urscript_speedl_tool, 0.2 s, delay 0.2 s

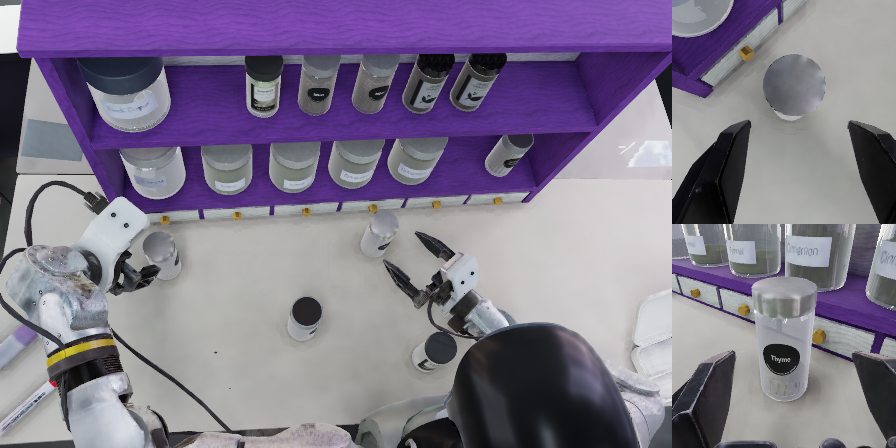R 213 796 311, -68 13 73, 73 -2 68, 65. L -160 741 263, 35 82 46, 80 0 -60, 54. Camera 859, 12 91 40, 99 -13 0

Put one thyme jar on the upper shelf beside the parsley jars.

speedl(in_tool([0.000, 0.000, 0.000, 0.00, 0.00, 0.00]), a=5) # right
rq_move(50) # right
speedl(in_tool([-0.001, 0.000, -0.003, 0.00, 0.00, 0.00]), a=5) # left
rq_move(84) # left
